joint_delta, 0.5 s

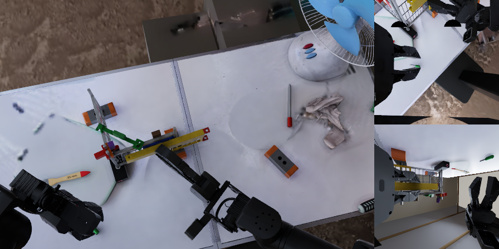R joints 7 -24 39 -92 76 7 -21, 435 -7 112, 86 52 3, -3 -1 100, 26. L joints -35 59 -51 -105 -15 -14 -85, 318 216 87, -19 -21 -96, -64 77 -4, 33. Camera 150 21 1112, 32 -11 -94, -33 -94 0

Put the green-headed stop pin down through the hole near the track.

R500500500500500500500474 L492492472509430431502498
